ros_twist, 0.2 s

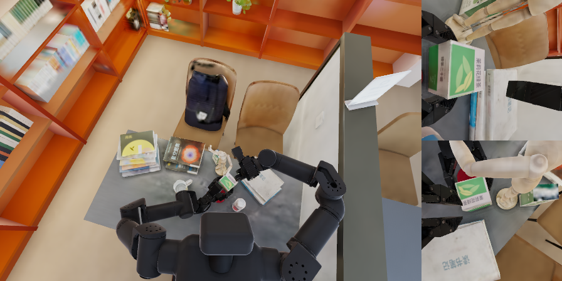R 378 -111 154, 3 7 -100, 51 -86 -4, 23. L 362 -47 46, 64 -58 -51, -67 -74 1, 83. Camera 79 45 1292, 41 3 -91, 9 -100 1

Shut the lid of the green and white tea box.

right_twist: {linear: {x: 0.169, y: -0.145, z: 0.012}, angular: {x: -0.16, y: 0.16, z: -0.27}}
right_gripper: {position: 0.022}
left_twist: {linear: {x: 0.016, y: -0.008, z: -0.060}, angular: {x: -0.01, y: -0.01, z: 0.01}}
left_gripper: {position: 0.082}
